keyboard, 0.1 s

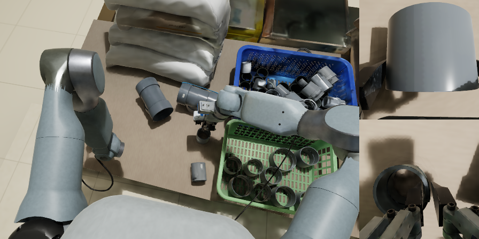R 107 965 336, -22 97 0, 1 0 100, 13. L -370 986 362, -37 75 55, 38 -41 83, 94. Camera 1026, 0 93 37, 100 0 0

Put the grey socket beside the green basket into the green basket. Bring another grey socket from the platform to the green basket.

R> x13 L> s2 x22
